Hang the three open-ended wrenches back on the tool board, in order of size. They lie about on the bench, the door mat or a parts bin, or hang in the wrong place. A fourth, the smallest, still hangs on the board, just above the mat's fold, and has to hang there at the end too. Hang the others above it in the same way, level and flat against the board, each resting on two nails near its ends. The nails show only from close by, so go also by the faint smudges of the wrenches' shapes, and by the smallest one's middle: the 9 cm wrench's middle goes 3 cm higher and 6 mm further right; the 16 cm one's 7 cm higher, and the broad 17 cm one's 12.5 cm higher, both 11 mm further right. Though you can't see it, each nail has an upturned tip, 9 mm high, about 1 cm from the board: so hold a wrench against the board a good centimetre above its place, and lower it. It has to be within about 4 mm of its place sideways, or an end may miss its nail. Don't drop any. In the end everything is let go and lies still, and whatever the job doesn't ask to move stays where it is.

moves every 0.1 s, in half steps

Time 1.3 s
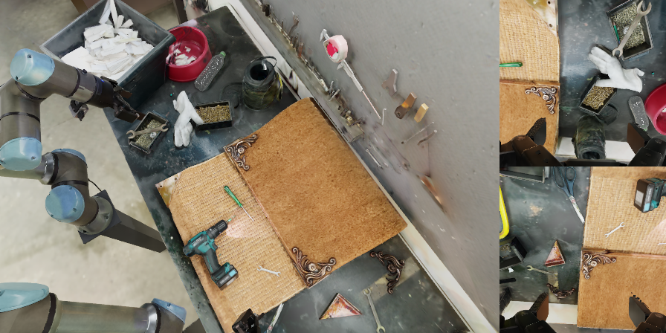C570 R513700221541587526444501583088 L411702372540588525443502582088

R500500500511508509482
R499500502523516517482
R500498500532522522465
R500500503530522520480
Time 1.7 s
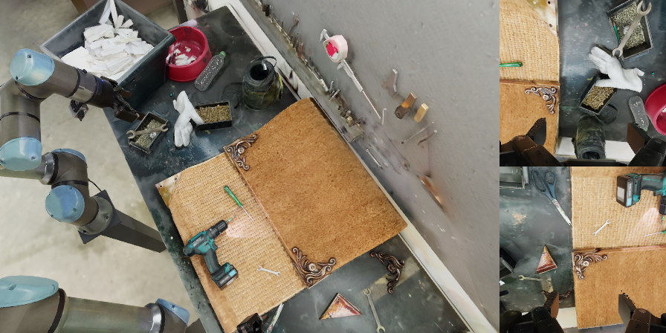C570 R513700221536587533451487586069 L411702372540588525443502582088

R502498501529520522465
R500500503530520523480
R501498498520514514484
R500500500509506505500
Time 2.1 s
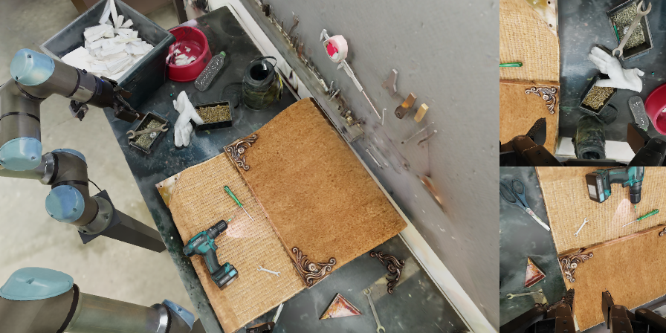C570 R513700221529585544465466587034 L411702372540588525443502582088

hold
hold
hold
R499500507503500503500
R495500525511500509500
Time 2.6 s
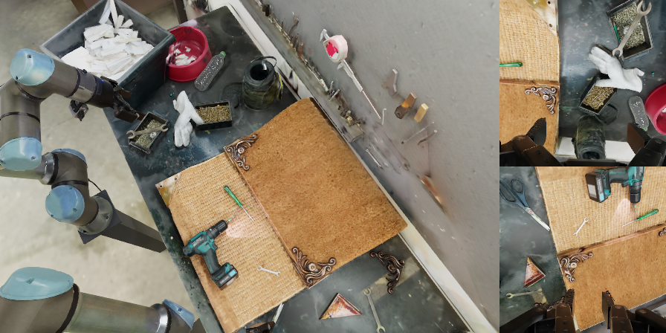C570 R513700222529584545465465587034 L411702372540588525443502582088

R490500552526500519500
R482496579539502528500
R477488601551504538500
R475476616558508549500
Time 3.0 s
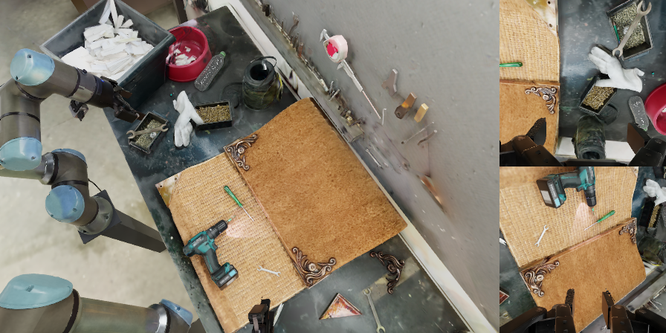C570 R509699237514574566476438575034 L411702372540588525443502582088

R477460622563510559500
R483444625567514570500
R494432618569518577500
R512424610567524585500
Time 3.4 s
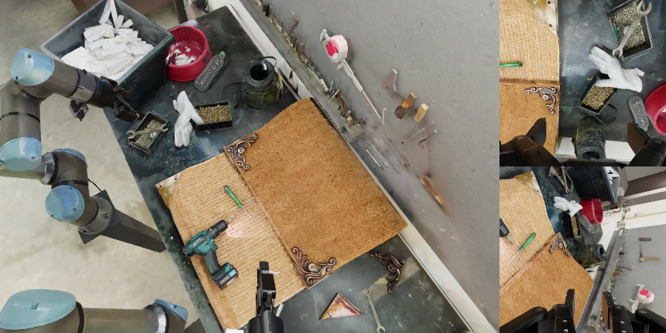C570 R506689259496542591517411542034 L411702372540588525443502582088

R533424597561528591500
R554432585556532598500
R575448572550534602500
R590470561542536602500
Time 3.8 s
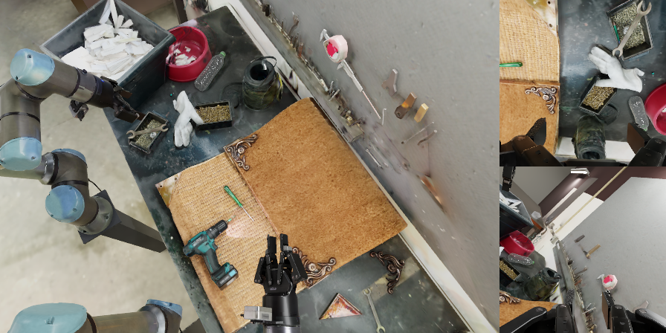C570 R517677274501506600573432503034 L411702372540588525443502582088

R600496549534536599500
R600522540525536594500
R596542532519534589500
R585556527512532578500
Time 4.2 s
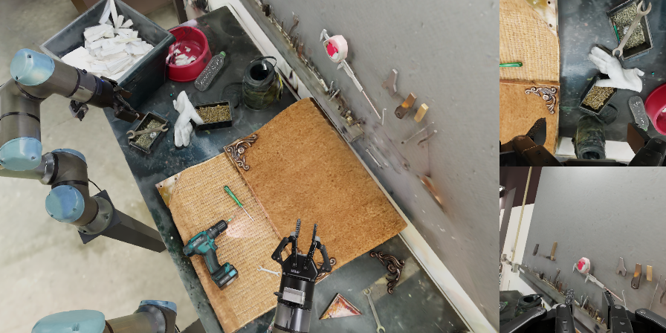C570 R534682281524497597596486476034 L411702372540588525443502582088

R570562520508528567500
R554560514503522555500
R539550510502516541500
R523532507499510526500
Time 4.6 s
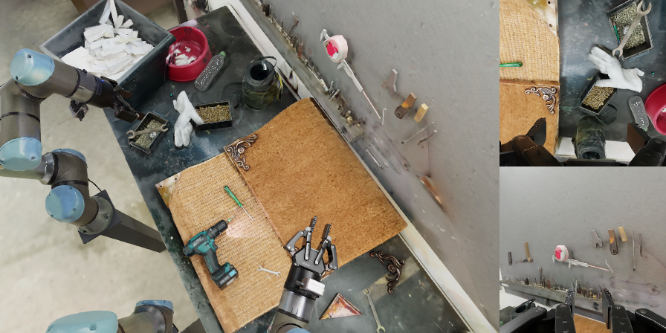C570 R543692284537505593591518463034 L411702372540588525443502582088

R510514503499504510500
hold
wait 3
R503506500500502503500
R512522502500506516500
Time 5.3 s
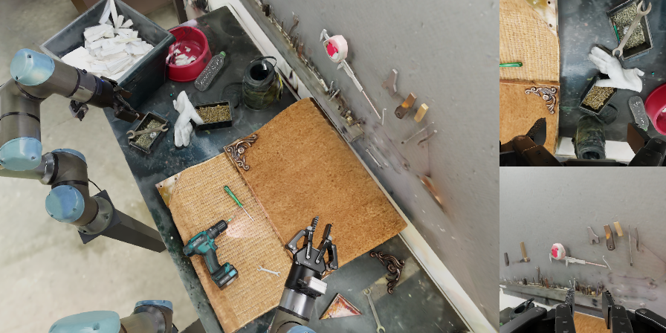C570 R544693284537506593590521462034 L411702372540588525443502582088

R522548505498514533500
R530578507497522550500
R532606506492528562500
R526634501488534573500
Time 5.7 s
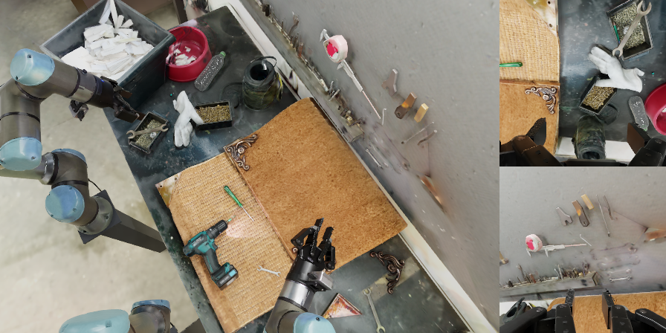C570 R549708285546523586572546449034 L411702372540588525443502582088

R511660493480538580500
R490678481473540585500
R466686469464542585500
R442684454457540582500
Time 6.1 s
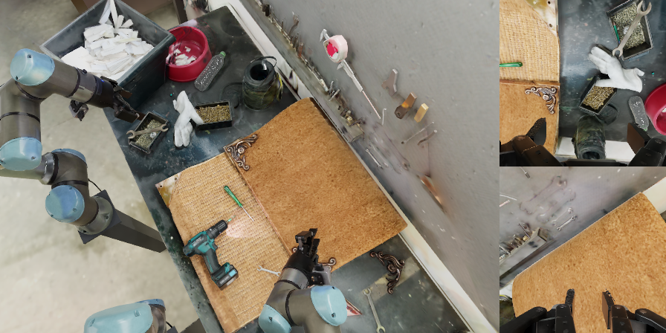C570 R547740281543562566526561425034 L411702372540588525443502582088

R421672441448538577500
R409650428443534570500
R403620420441530563500
R407592415443524551500
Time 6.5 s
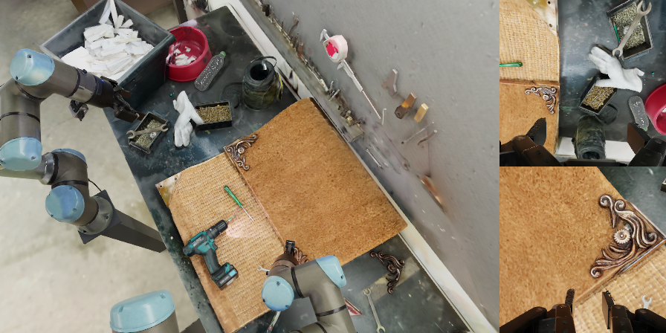C570 R530766268519593530486533407034 L411702372540588525443502582088

R417564419447518541500
R430542431453512531500
R449524446464508524500
R469512466477504515500
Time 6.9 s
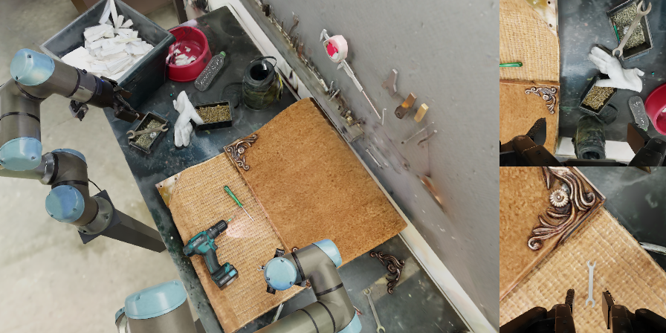C570 R518774256501600503475503403034 L411702372540588525443502582088

R487504484489502507500
R497500497
hold
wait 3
R497530503
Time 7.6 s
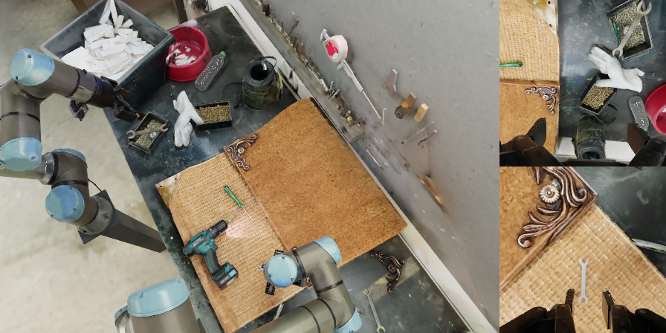C570 R518775255500600500474500403034 L411702372540588525443502582088

R492598509
R482658511
R478646507
R485578503
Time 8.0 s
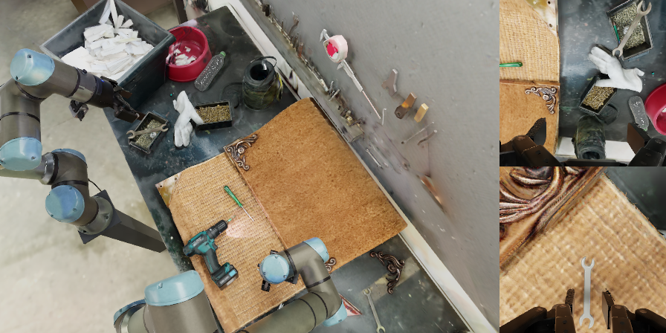C570 R515797256500600500474500403034 L411702372540588525443502582088

R494520500
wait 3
R500502500
R500504500
R502506501
R502506501
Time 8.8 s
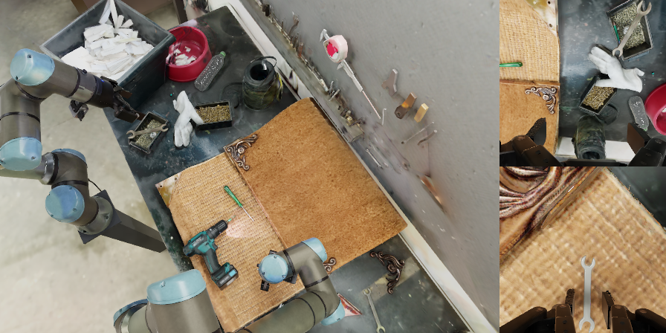C570 R515799256500600500474500403034 L411702372540588525443502582088

R502506501
R503504500
R502504501
R502504501
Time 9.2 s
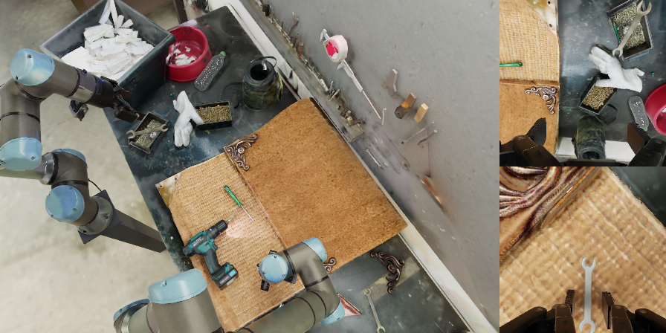C570 R515799256500600500474499403034 L411702372540588525443502582088

R502504501
R503504500
R503504500
R500500500
hold
R500498500
R500496500
R500494500
R500494500
R500494500
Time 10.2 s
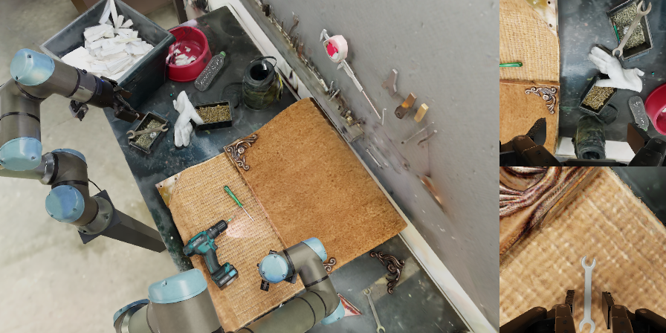C570 R515799256499600499474499403034 L411702372540588525443502582088

R500496500
R500496500500500500467
R500496500500500500467
R500498500500500500469
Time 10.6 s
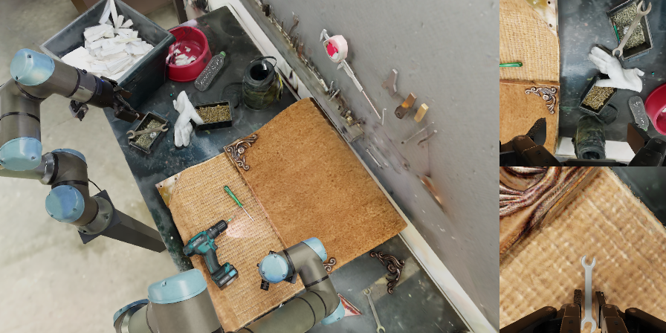C570 R514799256499600499474499403018 L411702372540588525443502582088

R502498501500500500483
R502498501500500500483
R502498501500500500483
hold
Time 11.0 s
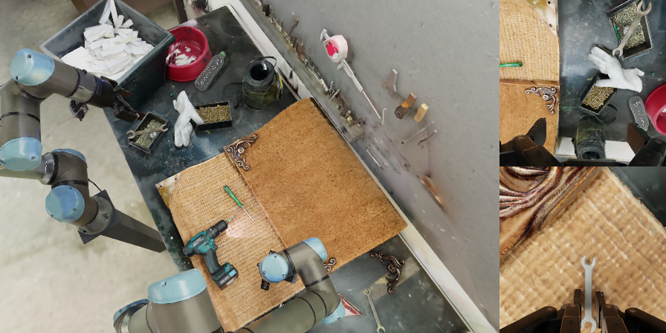C570 R515799256499600499474499403018 L411702372540588525443502582088

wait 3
R500488500
R500476500
R500442500
R500416500
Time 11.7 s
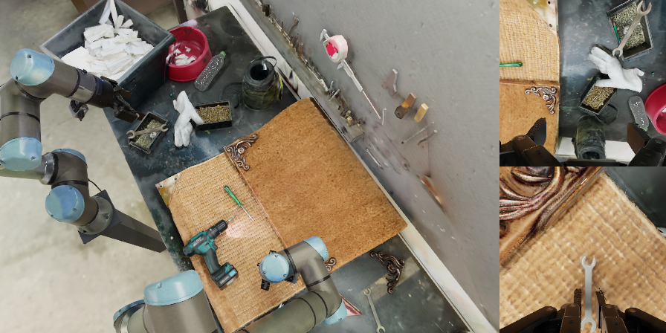C570 R514795256499600499474499403018 L411702372540588525443502582088

R522396524503504490490
R542396549507506482490
R558396568509510474490
R555398568510510472490
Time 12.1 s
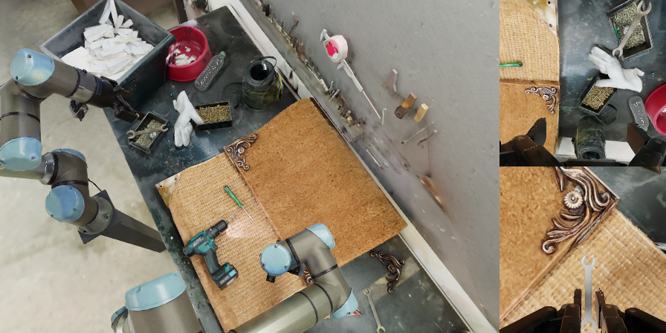C570 R522774265510599503470506405018 L411702372540588525443502582088

R555398568513512472490
R555396568516512472490
R536432541510508482490
R514470517505502491490
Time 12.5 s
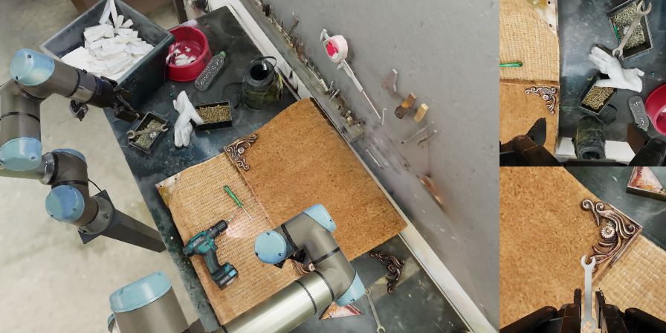C570 R530759275525596510466518408018 L411702372540588525443502582088

hold
hold
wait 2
R503500503501502498490
R517504511502504494490
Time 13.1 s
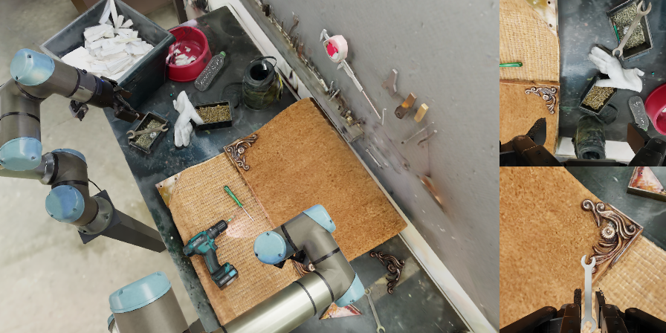C570 R530759275526596510467518407018 L411702372540588525443502582088

R535510527508506488490
R555516544511508481490
R569518558518510476490
R581516571523514470490
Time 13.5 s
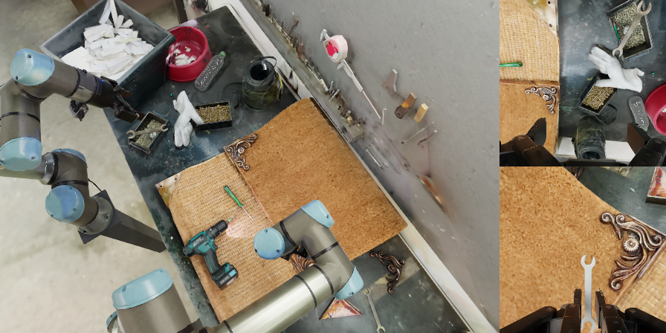C570 R541761283539591516465531412018 L411702372540588525443502582088

R590512582528514466490
R598506591533516465490
R602496599537516463490
R601486607541516464490
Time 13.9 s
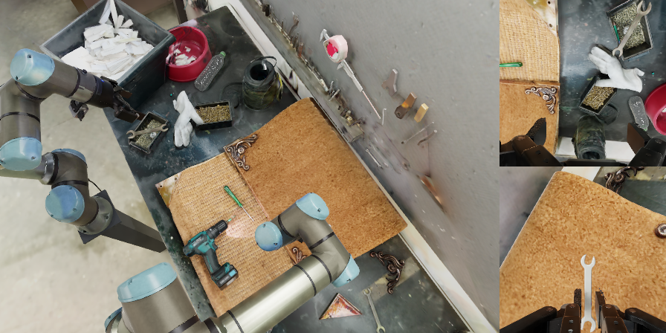C570 R558761300560574529466557425018 L411702372540588525443502582088

R597474608545516462490
R591464609547514464490
R583454607548512465490
R572448603550510469490
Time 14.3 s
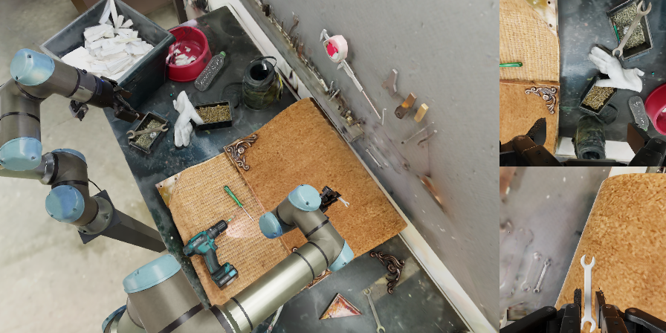C570 R575753320578547542477583449018 L411702372540588525443502582088

R562442597551508470490
R550440590550506472490
R539440580546504474490
R528442569542502478490
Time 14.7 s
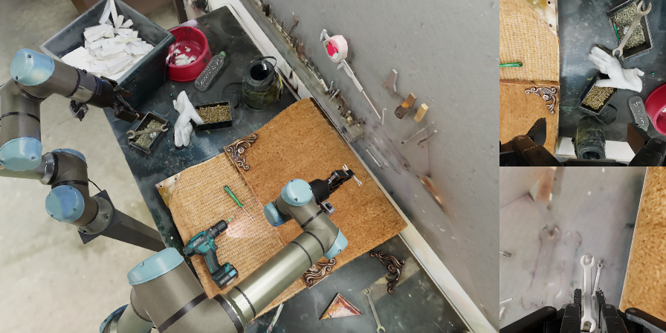C570 R584742336585518549492597478018 L411702372540588525443502582088

R520448557535500483490
R513458543530500486490
R510470532522500490490
R504484520514500493490
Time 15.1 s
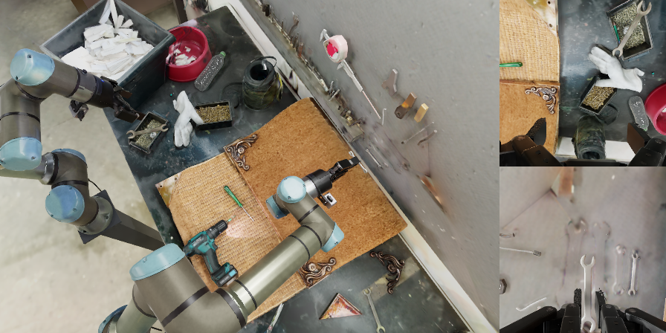C570 R586734343586501551501600496018 L411702372540588525443502582088

R502496510
hold
R499506502
R499506502
R500506500
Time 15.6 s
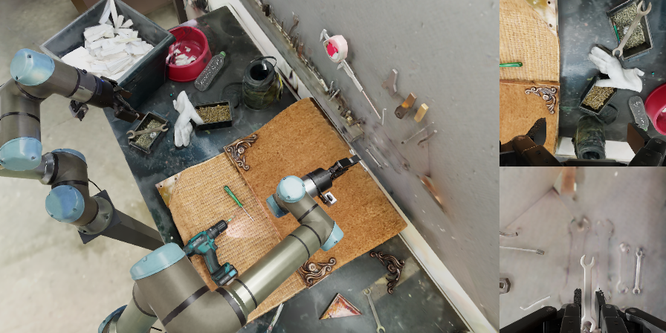C570 R586733344586500551502600497018 L411702372540588525443502582088

R502504501
hold
hold
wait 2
R515506507
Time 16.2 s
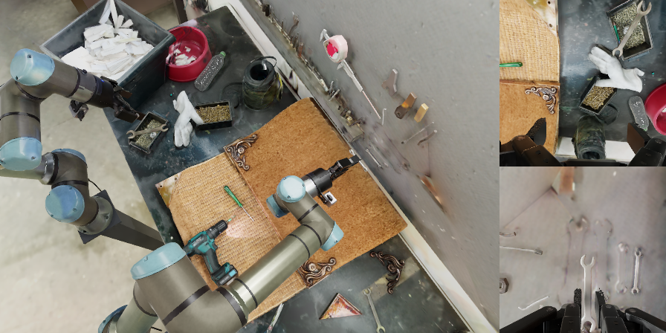C570 R586733344586500551501600497018 L411702372540588525443502582088

R550522527
R593546548
R615566556
R609572548
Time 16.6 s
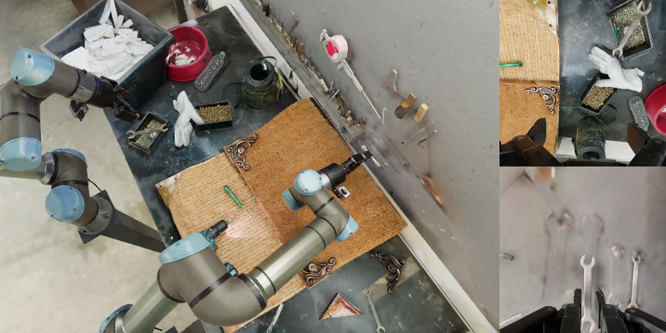C570 R602742352586500551502600497018 L411702372540588525443502582088

R575556532
R535528514
R507508504
hold
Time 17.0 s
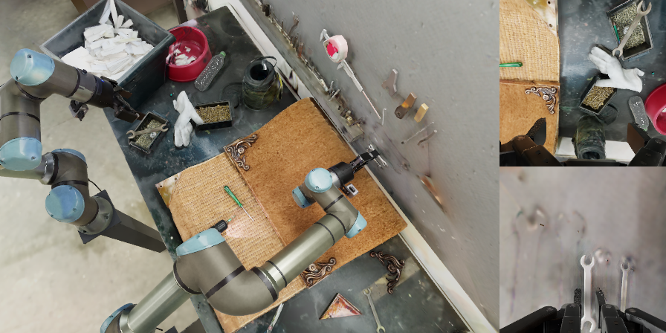C570 R609747355586500551501600497018 L411702372540588525443502582088

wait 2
R503500500
hold
R504498501
hold
R504500501
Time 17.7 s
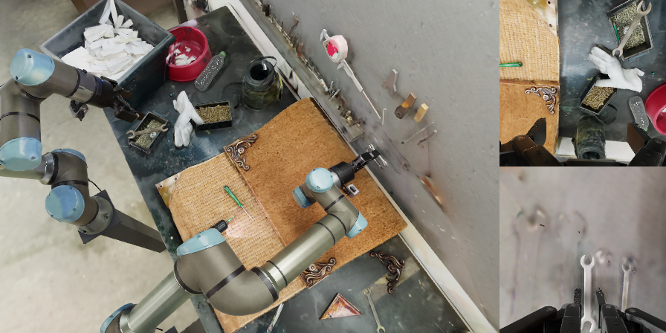C570 R609747355586500551501600497018 L411702372540588525443502582088

hold
R504500501
hold
R504500501
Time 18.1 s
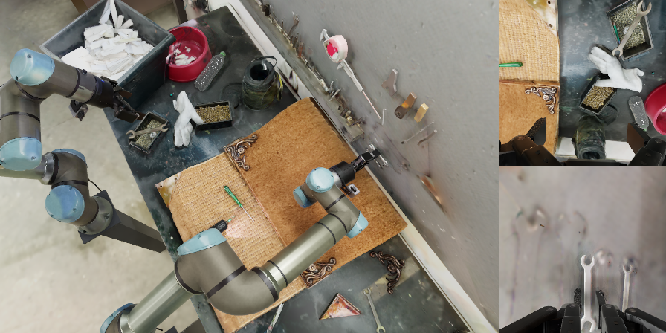C570 R610747355586500551501600497018 L411702372540588525443502582088

hold
R504500501
hold
hold
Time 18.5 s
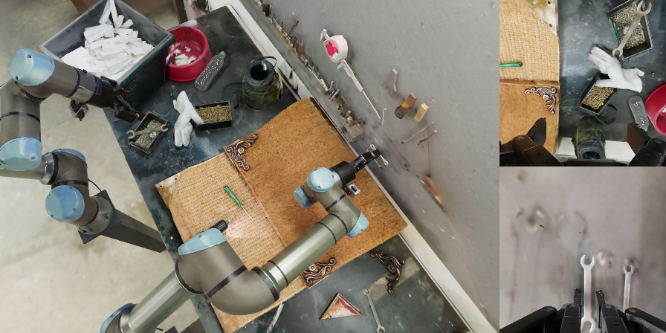C570 R610747355586500551501600497018 L411702372540588525443502582088

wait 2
R502500501
hold
R502500501
R502500501
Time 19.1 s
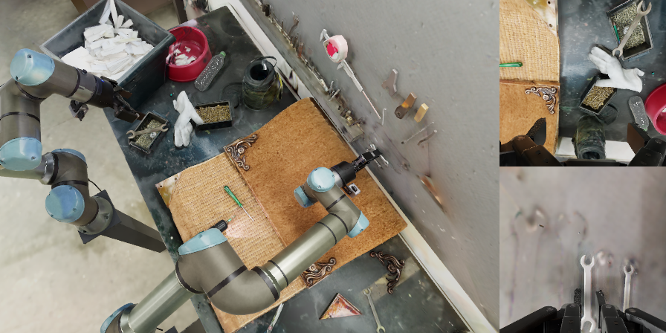C570 R611747355586500551501600497018 L411702372540588525443502582088

hold
R502500501
hold
R502500501
hold
R503500500
